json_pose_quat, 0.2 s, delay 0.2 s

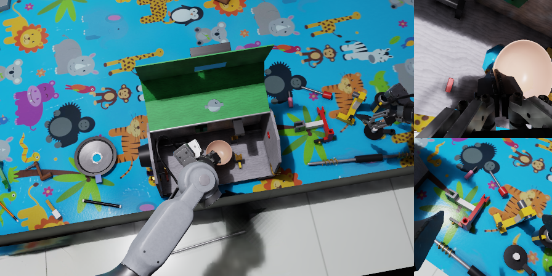R 555 -449 458, 56 32 -77, 51 -86 1, 100. L 525 7 309, 44 -18 -88, 34 -88 34, 2. Camera 105 84 1605, 35 -6 -93, -17 -99 0
{"right": {"position": [0.555, -0.449, 0.458], "rotation": [0.086, -0.906, -0.249, -0.331], "gripper": 0.100}, "left": {"position": [0.525, 0.007, 0.309], "rotation": [0.137, 0.948, 0.208, 0.201], "gripper": 0.002}}

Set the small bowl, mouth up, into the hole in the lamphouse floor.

{"left": {"position": [0.539, 0.006, 0.308], "rotation": [0.137, 0.949, 0.203, 0.200], "gripper": 0.000}}
